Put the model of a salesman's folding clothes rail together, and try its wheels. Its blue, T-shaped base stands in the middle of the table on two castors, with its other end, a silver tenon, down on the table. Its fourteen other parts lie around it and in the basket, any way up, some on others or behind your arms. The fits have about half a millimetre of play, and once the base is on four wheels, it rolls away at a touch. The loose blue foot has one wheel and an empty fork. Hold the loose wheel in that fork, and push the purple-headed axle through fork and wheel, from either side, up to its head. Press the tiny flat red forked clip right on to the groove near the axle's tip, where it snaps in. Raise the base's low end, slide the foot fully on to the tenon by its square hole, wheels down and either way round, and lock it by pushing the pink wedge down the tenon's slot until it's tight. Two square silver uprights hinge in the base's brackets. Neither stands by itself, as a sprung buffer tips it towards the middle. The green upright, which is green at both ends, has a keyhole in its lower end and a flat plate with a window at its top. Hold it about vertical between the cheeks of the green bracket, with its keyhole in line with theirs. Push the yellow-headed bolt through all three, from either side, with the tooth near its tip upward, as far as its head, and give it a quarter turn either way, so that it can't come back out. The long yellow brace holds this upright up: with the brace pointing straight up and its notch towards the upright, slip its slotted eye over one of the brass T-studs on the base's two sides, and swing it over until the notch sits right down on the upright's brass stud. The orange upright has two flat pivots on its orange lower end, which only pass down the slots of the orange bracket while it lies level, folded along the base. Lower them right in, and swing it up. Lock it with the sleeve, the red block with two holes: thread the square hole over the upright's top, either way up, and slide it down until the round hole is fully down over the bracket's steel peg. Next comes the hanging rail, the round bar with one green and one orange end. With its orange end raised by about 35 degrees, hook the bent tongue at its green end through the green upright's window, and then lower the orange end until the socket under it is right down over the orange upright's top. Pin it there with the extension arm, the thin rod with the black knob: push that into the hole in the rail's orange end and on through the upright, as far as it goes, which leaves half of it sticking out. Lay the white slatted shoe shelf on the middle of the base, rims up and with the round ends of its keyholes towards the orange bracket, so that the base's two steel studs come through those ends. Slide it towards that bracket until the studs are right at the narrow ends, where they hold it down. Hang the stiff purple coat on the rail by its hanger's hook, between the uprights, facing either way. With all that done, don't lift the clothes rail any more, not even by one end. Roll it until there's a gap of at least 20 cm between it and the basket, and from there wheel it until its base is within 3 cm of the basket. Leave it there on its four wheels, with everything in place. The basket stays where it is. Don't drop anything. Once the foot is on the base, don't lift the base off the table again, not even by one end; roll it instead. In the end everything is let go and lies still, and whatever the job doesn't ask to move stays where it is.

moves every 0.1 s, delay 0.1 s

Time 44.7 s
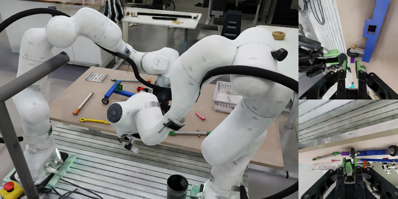C534 R509695479538571559416501554021e572577403 L513697489484586452543550575022e418588496

R520471481 L481481510510502506500
R517477484498501502500 L483489511508503505500
R511484490 L490493507505502503500
R512482488500500501500 L491492506506501503500
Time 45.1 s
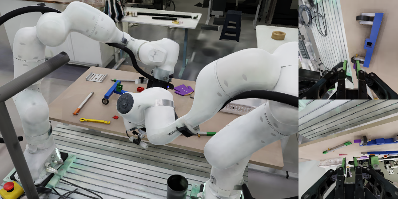C534 R518683471538572558417499555021e591583387 L504689493474590465543543580022e413584491

R515479487499501501500 L488495507508502504500
R518471483499501502500 L485493508510503505500
R512480488 L491494505506502503500
R512484489500500501500 L492497506506502504500
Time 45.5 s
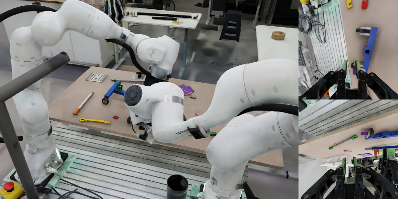C534 R525674466538573557418498557021e604590382 L499685496467591476543537583022e410582489

R514481489499502501500 L490500508508502505500
R519471483499501502500 L488498508510503505500
R512480486 L493497504506502503500
R512483489499500501500 L492499505506501503500
